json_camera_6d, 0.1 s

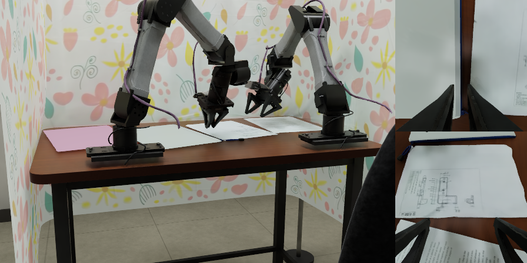R 213 -71 1559, -61 77 -18, -47 -16 87, 90. L 41 -24 1369, -19 85 49, 86 -10 50, 18. Camera 299, 0 -98 -20
{"right": {"position": [0.213, -0.071, 1.559], "rotation": [-0.644, -0.612, -0.459, -0.466, -0.161, 0.870], "gripper": 0.090}, "left": {"position": [0.041, -0.024, 1.369], "rotation": [-0.475, -0.517, 0.712, 0.860, -0.102, 0.500], "gripper": 0.018}}

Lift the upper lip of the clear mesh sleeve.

{"right": {"position": [0.213, -0.071, 1.558], "rotation": [-0.644, -0.613, -0.457, -0.466, -0.159, 0.870], "gripper": 0.090}, "left": {"position": [0.039, -0.024, 1.369], "rotation": [-0.472, -0.520, 0.712, 0.860, -0.094, 0.502], "gripper": 0.018}}
